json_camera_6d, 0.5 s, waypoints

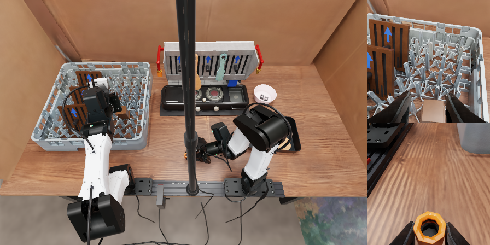R 20 148 883, -91 30 29, -11 -84 53, 23. L -301 -106 790, -19 -54 82, 98 -19 10, 30. Camera 880, -1 -52 -86
{"right": {"position": [0.020, 0.148, 0.883], "rotation": [-0.399, -0.455, -0.796, -0.105, -0.840, 0.533], "gripper": 0.023}, "left": {"position": [-0.301, -0.106, 0.790], "rotation": [-0.100, -0.822, -0.561, 0.977, -0.188, 0.102], "gripper": 0.030}}

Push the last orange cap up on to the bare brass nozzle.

{"right": {"position": [0.017, 0.143, 0.880], "rotation": [-0.386, -0.456, -0.802, -0.107, -0.841, 0.530], "gripper": 0.008}, "left": {"position": [-0.300, -0.106, 0.790], "rotation": [-0.099, -0.823, -0.559, 0.977, -0.187, 0.101], "gripper": 0.029}}
